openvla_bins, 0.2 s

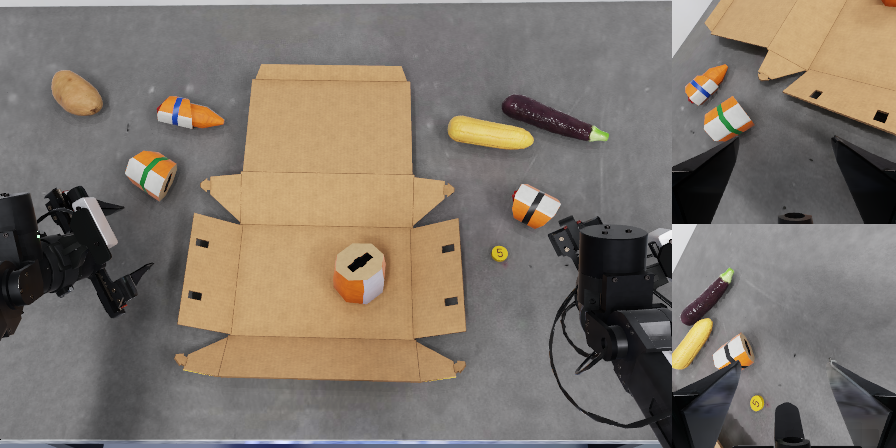R 328 52 808, 30 -23 93, 46 88 7, 74. L -271 20 838, 45 -21 87, 46 89 -2, 81. Camera 848, -1 -46 -89

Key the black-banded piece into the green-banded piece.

127 121 133 120 116 153 213 128 117 135 122 123 154 234
